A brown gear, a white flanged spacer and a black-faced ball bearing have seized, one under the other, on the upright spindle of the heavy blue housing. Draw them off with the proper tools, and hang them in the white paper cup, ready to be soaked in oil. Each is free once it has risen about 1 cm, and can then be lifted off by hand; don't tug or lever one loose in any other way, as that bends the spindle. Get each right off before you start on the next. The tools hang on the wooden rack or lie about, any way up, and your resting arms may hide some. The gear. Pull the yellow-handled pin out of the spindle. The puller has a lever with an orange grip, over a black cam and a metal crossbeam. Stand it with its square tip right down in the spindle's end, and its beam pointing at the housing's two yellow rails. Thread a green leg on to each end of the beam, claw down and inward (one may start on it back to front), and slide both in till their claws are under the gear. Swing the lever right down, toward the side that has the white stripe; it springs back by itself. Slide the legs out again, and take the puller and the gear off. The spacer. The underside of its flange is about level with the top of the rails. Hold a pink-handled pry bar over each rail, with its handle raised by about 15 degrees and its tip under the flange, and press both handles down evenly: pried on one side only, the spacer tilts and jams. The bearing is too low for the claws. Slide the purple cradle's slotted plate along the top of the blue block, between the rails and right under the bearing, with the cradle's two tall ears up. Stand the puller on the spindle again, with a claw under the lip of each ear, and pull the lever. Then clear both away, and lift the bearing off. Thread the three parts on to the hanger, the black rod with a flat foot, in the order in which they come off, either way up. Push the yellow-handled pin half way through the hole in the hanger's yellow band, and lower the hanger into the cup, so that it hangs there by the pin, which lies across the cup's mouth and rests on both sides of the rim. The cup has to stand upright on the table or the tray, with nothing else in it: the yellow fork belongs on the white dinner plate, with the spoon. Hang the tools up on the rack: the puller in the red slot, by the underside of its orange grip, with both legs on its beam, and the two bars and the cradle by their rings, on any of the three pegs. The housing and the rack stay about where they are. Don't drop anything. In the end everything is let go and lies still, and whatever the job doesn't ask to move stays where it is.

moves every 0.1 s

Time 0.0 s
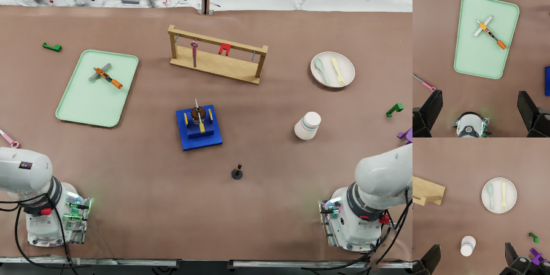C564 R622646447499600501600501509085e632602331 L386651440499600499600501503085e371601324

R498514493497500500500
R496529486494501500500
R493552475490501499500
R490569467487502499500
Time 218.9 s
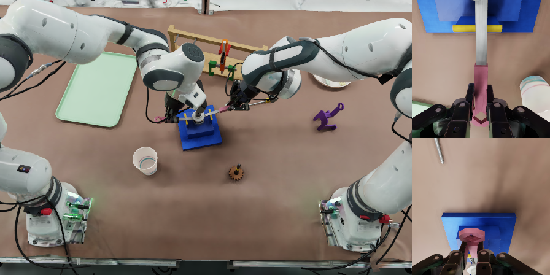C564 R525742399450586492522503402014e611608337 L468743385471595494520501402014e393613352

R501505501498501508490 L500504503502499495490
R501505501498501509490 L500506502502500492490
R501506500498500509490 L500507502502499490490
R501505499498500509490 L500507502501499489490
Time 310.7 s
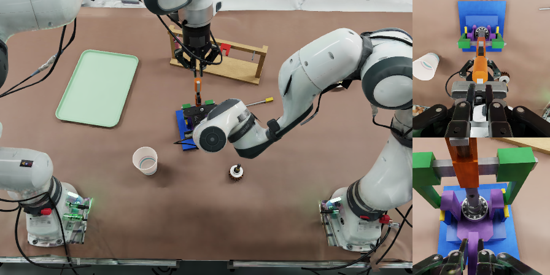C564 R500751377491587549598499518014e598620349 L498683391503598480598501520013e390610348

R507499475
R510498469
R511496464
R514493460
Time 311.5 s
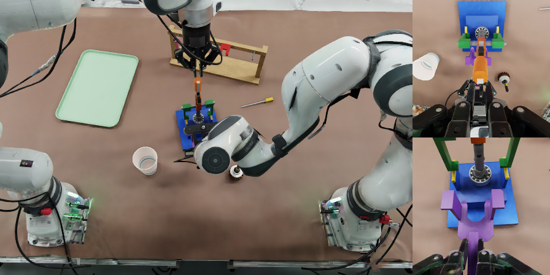C564 R500748358491588547598501518014e598616343 L498683391503598480598501520013e390610348

R550452503503481480490
R563451517503473473490
R557461521503478478490
R557464521504477477490
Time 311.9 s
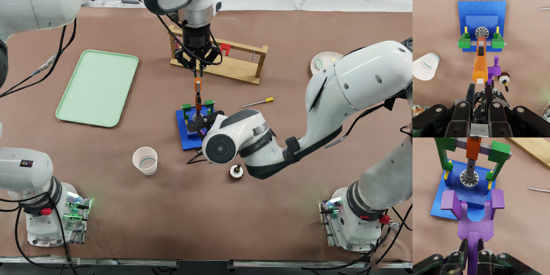C564 R514735358502590545589478539014e609606328 L498683391503598480598501520013e390610348

R545474514503481483490
R547473516502476479490 L498501499506506499540
R535479514502482484490 L498501499506506499540
R542474521502477479490 L497500498511511498540
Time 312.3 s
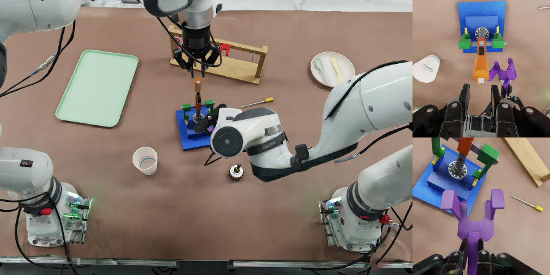C564 R525729361511588546573462556014e614603314 L497684390502598482599501516033e390609345

R545474530502472474490 L496500498520519496529
R549474538500467468490 L494500497529528494517
R545478544500464466490 L491503495535533494505
R541484546499464464490 L485505496539534495500
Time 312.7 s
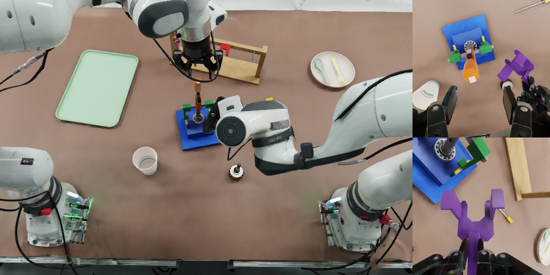C564 R538723372523583551536444575014e617602307 L500684388510599502599490488055e388604329

R537489547499463464490 L482508500540532497500
R535492549499462463490 L482509505539530497500
R533495550498462463490 L487508507533526497500
R533498550497462462490 L494509505527523497500
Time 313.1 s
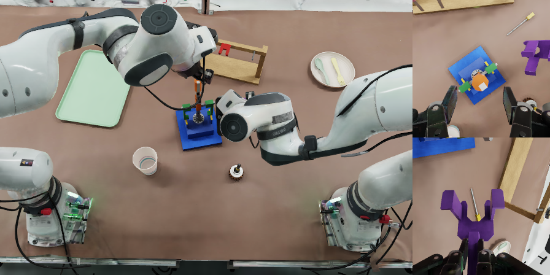C564 R548719387532572562484440578014e618602308 L496687389520592534590497457055e387603301

R529504552496463462490 L501515505518517497500
R525509554496463461490 L508521506511512498500
R516520559495464461490 L512524508505508499500
R508530564494464461490 L516524509503506500500
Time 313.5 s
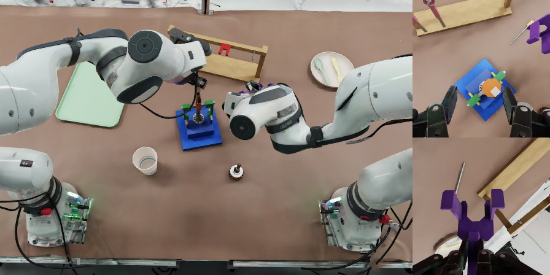C564 R555718404532558575436456562014e617602315 L493692392524587543586501449055e386604296

R498541568493465461490 L519518505501505500500
R490550571493466462490 L521512501499504499500
R481549567493471467490 L521506498499504498500
R476547561493476471490 L521502496499504497500
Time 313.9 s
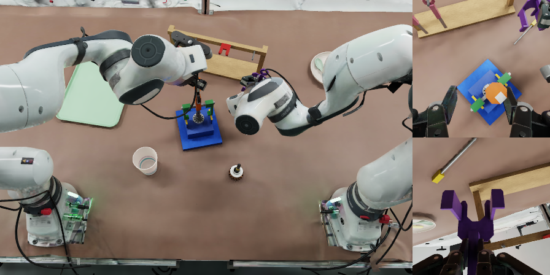C564 R554727424525549583408486536014e614607336 L493696394523587544585503448055e388604298

R475536549494485481490 L520501496499504497500
R475524540495492488490 L520501496499503498500
R483515532497496493490 L519502496499503498500
R491510529498497496490 L519502496499503498500
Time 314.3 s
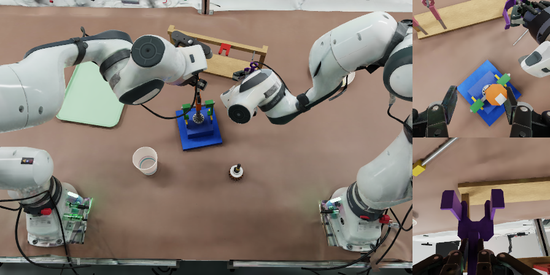C564 R549733436524549584404497529014e611614351 L494695394524587544585503448055e388604298

R497508519498497496490 L519501496499503498500
R500508511498497497490 L519501496498503498500
R499508504498497497490 L519501496498503498500
R498508501498497497490 L519501496498503498500
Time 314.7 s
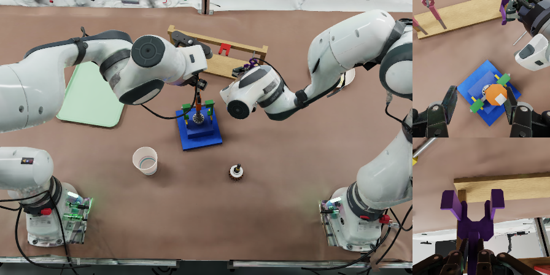C564 R549733440524549584404497529014e611615353 L494695394524587544585503448055e388604298

R498508501498497497490 L519501496498503498500
R498508501498497497490 L519501496498503498500
R498508501498497497490 L518502496498503498500
R498508500497497497490 L514502497498503498500
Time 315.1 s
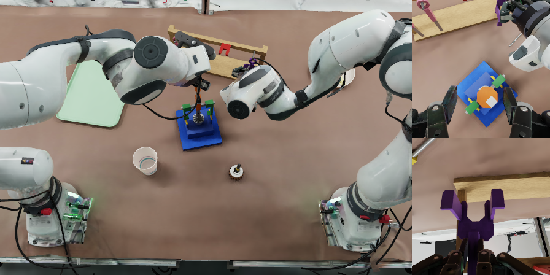C564 R549733440524549584404498529014e611615353 L497695393525586544585502447055e388603300

R498508500497497497490 L509503499
R498508500498498498490 L504503500
R498507501498498499490 L502502500
R498507501 L501502500
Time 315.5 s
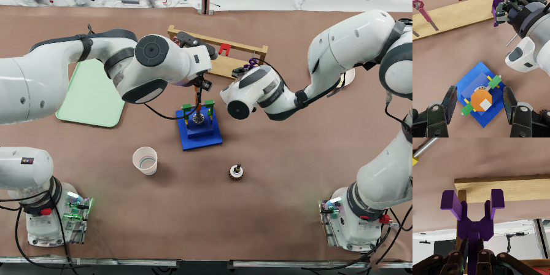C564 R549734440524549584404499528014e611616353 L498696393526587542584501446055e388603302

R498506501
R498506501
R498506501
R498506501
R498506501
R498506501
R499504500
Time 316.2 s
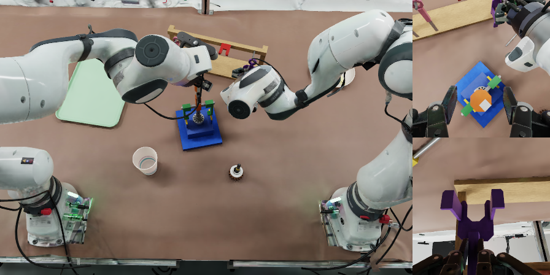C564 R549735440523550584404499527014e611616353 L498696393526587542584501446055e388603302

R498503500
hold
hold
hold
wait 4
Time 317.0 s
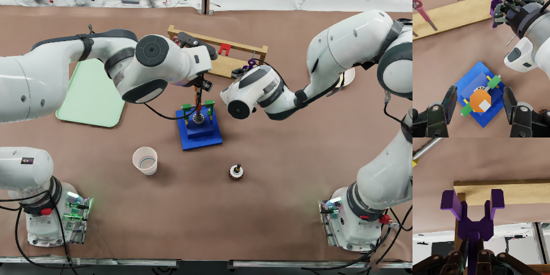C564 R549735440523550584404500526014e611616354 L498696393527587542584501445055e388603303

R501500502500501499490 L500499500500500500460
R502501505 L500499500500500500460
R502501507501502498490 L500499500500500500460
R503502508501502498490 L500499500500500500462
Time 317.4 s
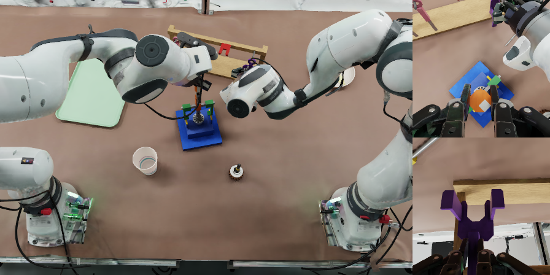C564 R549736441523550583404501527014e610617354 L498696393527587542584501445023e388603303

R502502506501502498490 L500499500500500500477
R502501503 L500499500500500500478
R502499501 L500499500500500500478
R502498500 L500499500500500500478
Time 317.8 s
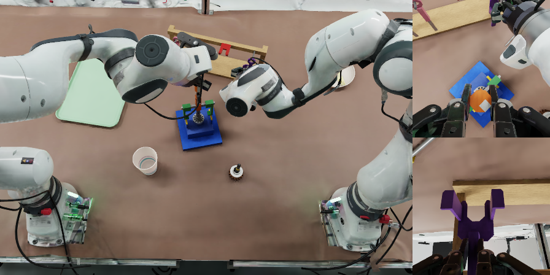C564 R549737442524550583404501527014e610618355 L498696393527587542584501445022e388603303

R502497500
R502497500
R502497501 L500496500
R502497501 L500493500
R502498500 L500487500
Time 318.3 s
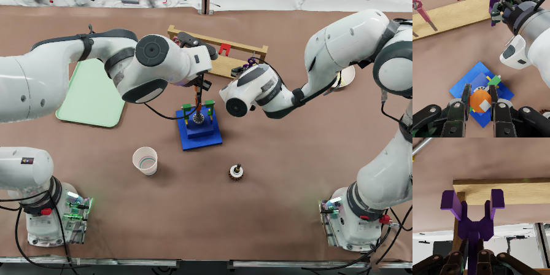C564 R549736442525550583404502528014e610618355 L498696393527587542584501445022e388603303

R502498500 L500482499
R502498500 L500476499
R502498500 L500473498
R502498500 L499471497
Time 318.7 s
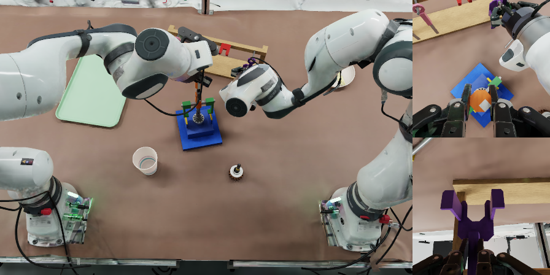C564 R549736442525550583404502528014e610618355 L499693394527587542583501445022e388603303

R502499500 L499471496
L498477494
L496483493
L493489493
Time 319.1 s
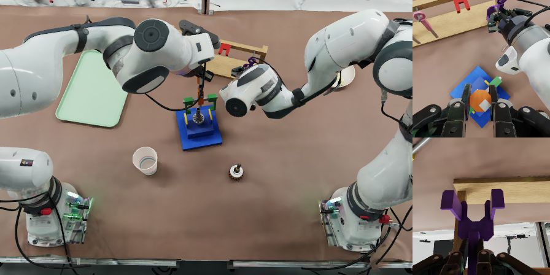C564 R549736443525549583404502528014e610618355 L500687395528587541583500444022e387603303

L492492493
L492493493
L492493493
L492493493
L492493493
L492493493
L493493494
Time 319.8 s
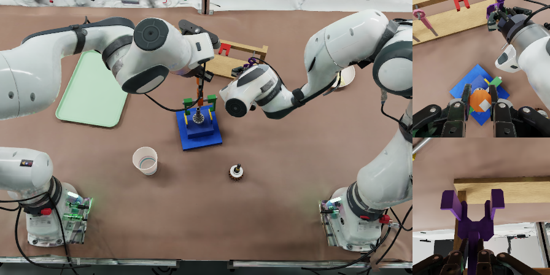C564 R549736443526549583404502528014e610618355 L500686394527587541583499445022e386603302

L494494496
L495497499
L496501500
L496503501
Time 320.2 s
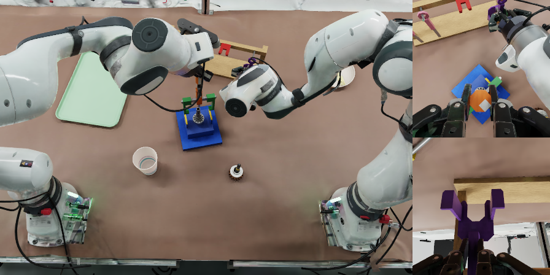C564 R549736443526549583404502528014e610618355 L499684393527587542584501445022e386603299

L497504501
L497504501
L497505500
L497505500
L497505500
L497504500
L498504500
L498504500
L499503500
L499503500
L499502500
L499502500
L499502500
L499502500
L499502500
L499502500
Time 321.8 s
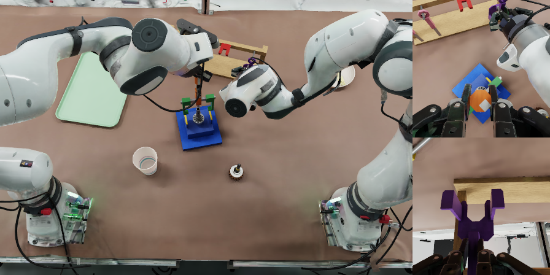C564 R549736442525549583404502528014e610618355 L499685393526587542584501446022e386603299

L499502501
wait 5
R501500501
R502500502
R502501505
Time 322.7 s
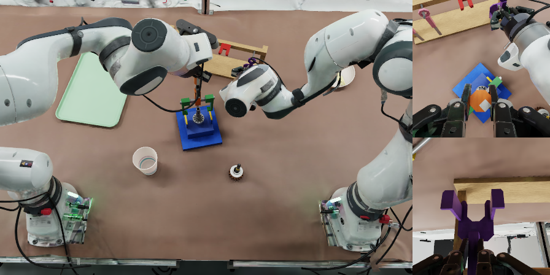C564 R549736443526549583404502528014e610618355 L498685393526587542584501446022e386603299

R502501507
R502502509
R502502511
R500502510
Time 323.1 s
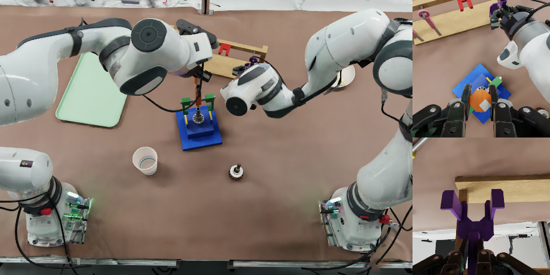C564 R551736444527549583404502529014e610618356 L498685393527587542584501445022e386603299

R499502508
R498501507
R498501506
R498501506
R498501506
R498501506
R498501506
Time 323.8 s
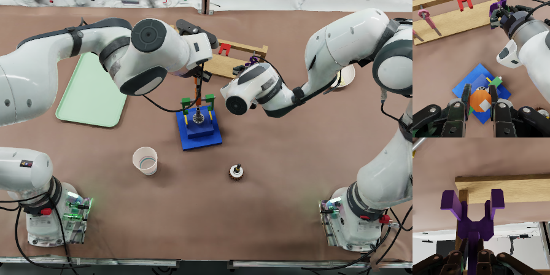C564 R551736444527549583405502530014e610618356 L498685393527587542584501445022e386603299

R497500505
R497500504
R497500502
R496500501
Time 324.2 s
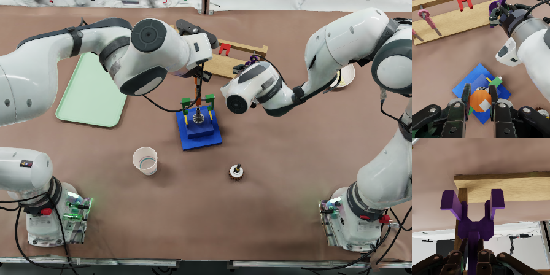C564 R551736446527549583405502530014e610619357 L498685393527587542584501445022e386603299

R496500500
R497500500
R498500500
R498500500
R498500500
R498500499
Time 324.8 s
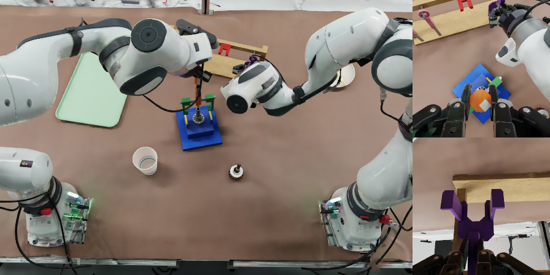C564 R551737446526549583404502529014e610619357 L498685393527587542584501445022e386603299

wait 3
R500500503
R501501507
R502503509
R502506509
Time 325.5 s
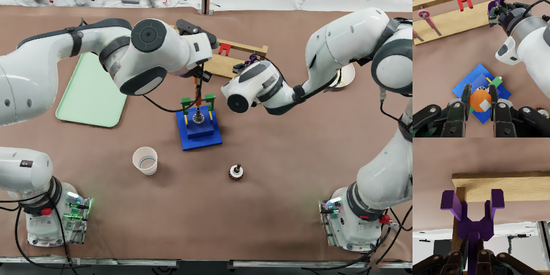C564 R551737447525549584404502528014e610619357 L498685393527587542584501445022e386603299

R501506507
R500505504
R499503502
R498501501
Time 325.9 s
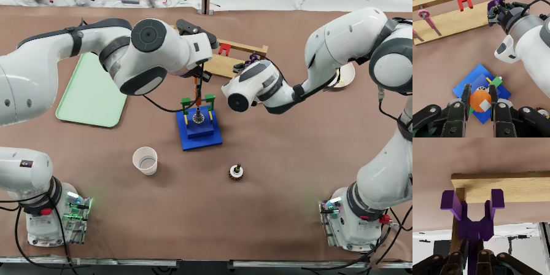C564 R552738449526549583404502528014e610620358 L498685393527587542584501445022e386603299

R499500500501500500529
R499500500501500500529
R499500500500500500529
R500501499500501500519
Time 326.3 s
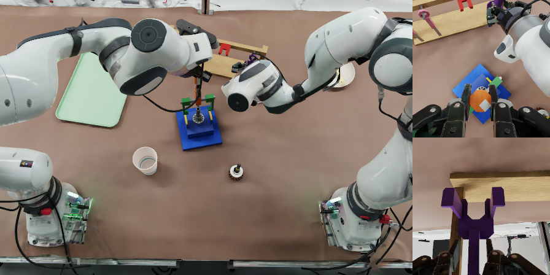C564 R551738449525549584404502528040e610620359 L498685393527587542584501445022e386603299

R500501499500501500506
R501502498
R501502498
R501502498
R501502498
R501502498
R501502498
R501502498
R501501498
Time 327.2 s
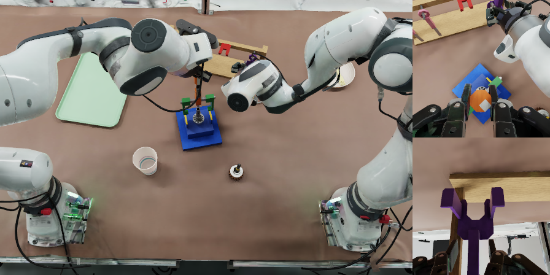C564 R551738449525549584404502528043e610620359 L498685393527587542584501445022e386603299

hold
hold
hold
R498493489
R495487479
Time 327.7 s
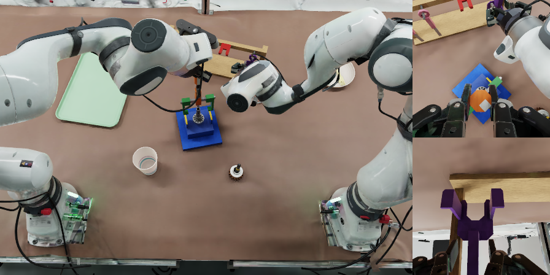C564 R551738448525549584404502528043e610620358 L498685393527587542584501445022e386603299

R500481467
R507474459
R513475466
R516477477
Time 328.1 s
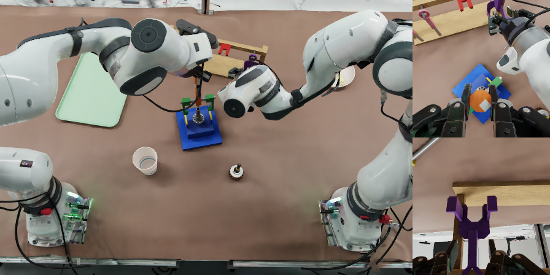C564 R548736440525550583404502528043e609618355 L498685393527587542584501445022e386603299

R517482486
R514488491
R512491493
R511492493
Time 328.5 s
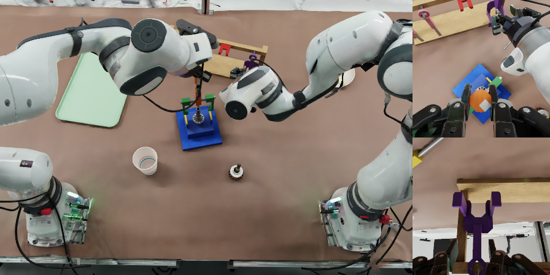C564 R549734439525549584404503528043e610616352 L498685393527587542584501445022e386603299

R511492493
R511492493
R511492493
R511492493
R510492494
R507493496
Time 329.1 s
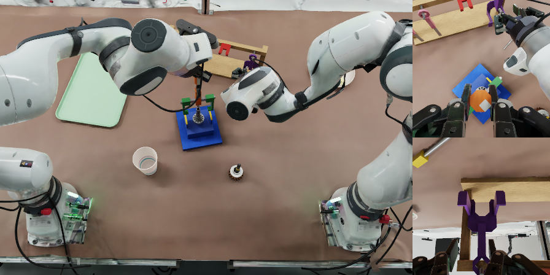C564 R551732438526548583404503529043e610614351 L498685393527587542584501445022e386603299

R504495498
hold
R499502500
R498504501
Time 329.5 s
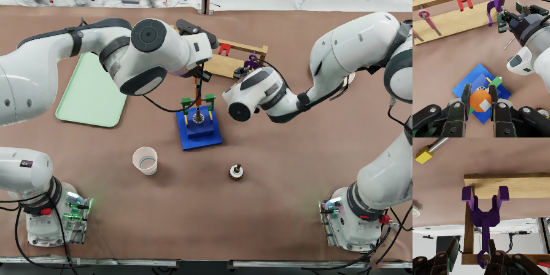C564 R552731437527547584404503529043e611613349 L498685393527587542584501445022e386603299

R498505501
R498504501
R498504501
R498504501
R498503501
R498503502
R498503502
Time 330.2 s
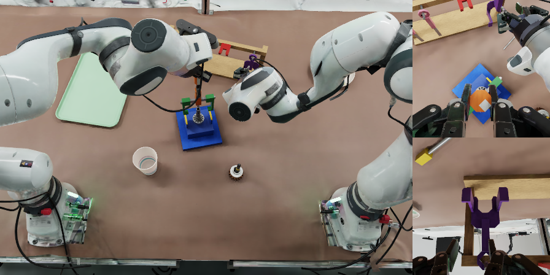C564 R552731437526548584404502529043e611613348 L498685393527587542584501445022e386603299

R498503502
R498503501
R497503501
R515494484
R533485467
R547477454497509507500
R554467447496518513500
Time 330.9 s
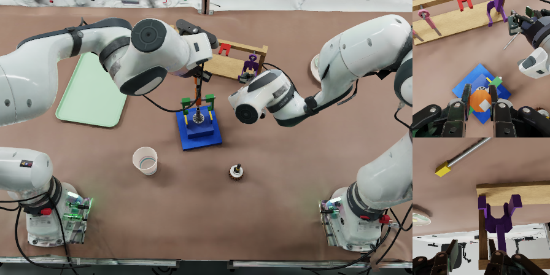C564 R560731428529554579406500535043e614609341 L498685393527587542584501445022e386603299

R541466458494528519500
R525470471493534523500
R511479482491537526500
R502490489489539528500
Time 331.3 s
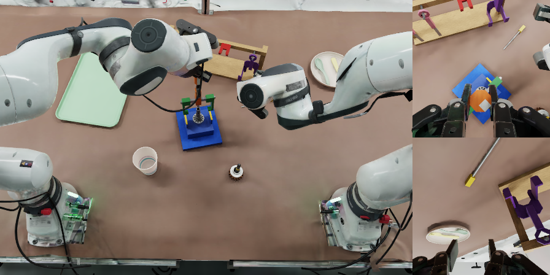C564 R569724417540566564423486562043e618603323 L498685393527587542584501445022e386603299

R498496494488539529500 L500484500
R497498497487540529500 L500469501
R496497498487540528500 L505473524500508498490
R496496497487541528500 L508483545499515498490
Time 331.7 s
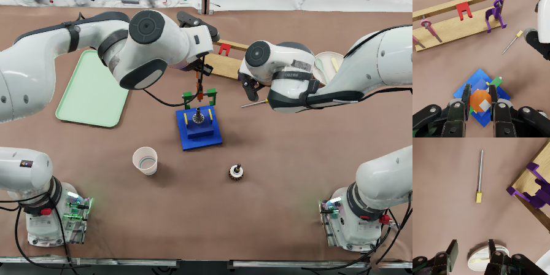C564 R570723412537587532469479593043e620602321 L499679397529586543582501442022e386603301

R494495495488542525500 L515509559498521497490
R494495494488543523500 L526535566496524496490
R491496493488545518500 L541559561494525495490
R491498491487546514500 L551573554495524496490
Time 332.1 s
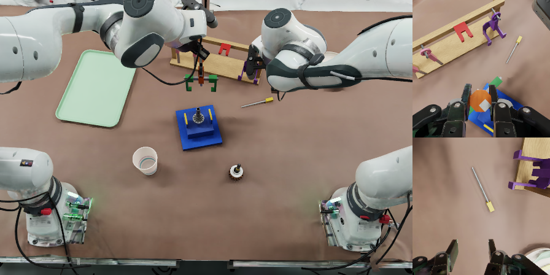C564 R569722410522597508520488597043e621602321 L502686415538585537568502427022e386603321

R489499490485547511500 L555574549495521497490
R486502490484547511500 L555572546497518498490
R484504491483548511500 L547560545498514500490
R483507493482548511500 L539550545500511501490
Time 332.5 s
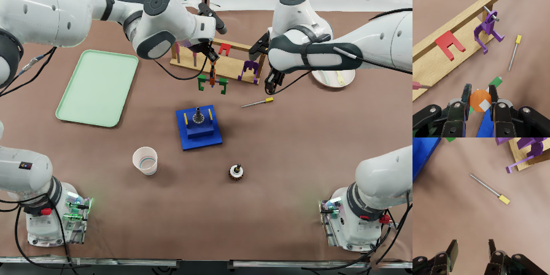C564 R567721406510599491561501579043e622602323 L512704428544585528556499417022e389611351

R483507493482548511500 L531532540501507502490
R483507493482547511500 L525519537502505502490
R480508492481547510500 L521509531502503503490
R478509490481547510500 L518504527502502503490
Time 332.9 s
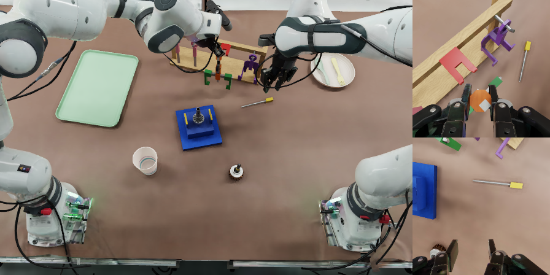C564 R562721403485596476592523531043e623602325 L518712441546585527551499414022e394622365

R467516488481547508500 L514503516501502503490
R457521488481547506500 L512504507501502503490
R442528487479546504535 L509506500500502503490
R429533485478546503535 L508507497500501503490
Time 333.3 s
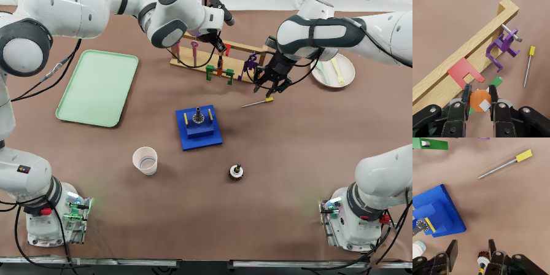C564 R554724401466590474594530483043e623602327 L520712445546585527551500414022e395624367

R419537484476545502534 L507507496500501503490
R415539484476545502521 L507507496500501503490
R414539484475545502508 L506507497500501503490
R414538486476545503500 L506507497500501503490
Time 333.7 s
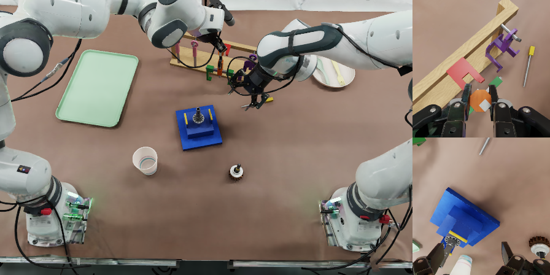C564 R530734397449583478567522429077e619606337 L520712445546585527551500414022e396624367

R418535488477542503500 L506507497
R421532489478539503500 L506507497
R429529491481531503500 L506507497
R436528493484525503500 L506506497
